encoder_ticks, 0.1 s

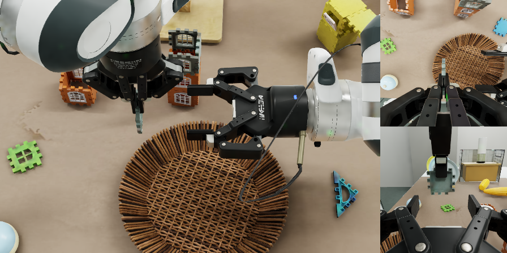R joints 4 6 14 -139 103 103 -147, 418 19 182, -3 100 -3, 100 3 0, 72. L joints -13 -10 -24 -120 -5 111 -36, 411 90 212, 1 0 -100, 5 -100 0, 6. Camera -7 2 867, 50 2 -86, 4 -100 0
2094,2114,2209,466,3224,3215,380,72,1905,1934,1770,678,1996,3309,1638,6

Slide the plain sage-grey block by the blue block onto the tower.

2090,2115,2207,463,3218,3190,376,72,1905,1934,1770,678,1996,3309,1638,0
